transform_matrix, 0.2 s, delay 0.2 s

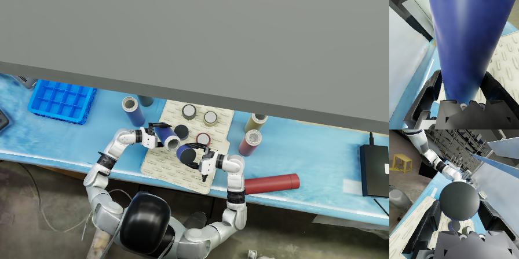R 281 -25 231, -5 98 -18, 82 14 56, 61. L 352 73 130, 42 -84 -34, -81 -19 -55, 62. Camera 53 -124 1328, 28 9 -96, 30 -95 0
right matrix: -0.577 0.815 -0.046 0.281 0.120 0.140 0.983 -0.025 0.808 0.562 -0.179 0.231; gripper: 0.061
left matrix: -0.397 -0.815 0.423 0.352 -0.507 -0.189 -0.841 0.073 0.765 -0.548 -0.338 0.130; gripper: 0.062

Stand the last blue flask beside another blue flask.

right matrix: -0.272 0.957 -0.102 0.293 0.431 0.216 0.876 0.009 0.860 0.195 -0.472 0.124; gripper: 0.021
left matrix: -0.305 -0.817 0.489 0.353 -0.273 -0.417 -0.867 0.113 0.912 -0.398 -0.096 0.135; gripper: 0.021
